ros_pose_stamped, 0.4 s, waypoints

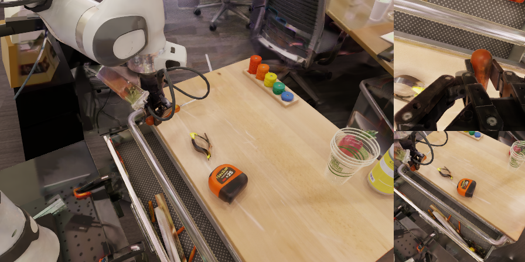R 378 158 68, -3 -1 -100, -30 95 0, 25. Camera 234 -357 595, 31 59 -74, 89 -46 0
pose: {position: {x: 0.3782, y: 0.1579, z: 0.0681}, orientation: {x: 0.153, y: -0.988, z: 0.003, w: 0.014}}
gripper: {position: 0.0251}

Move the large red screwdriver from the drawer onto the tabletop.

pose: {position: {x: 0.4379, y: 0.1522, z: 0.0452}, orientation: {x: 0.155, y: -0.987, z: -0.006, w: -0.036}}
gripper: {position: 0.0000}
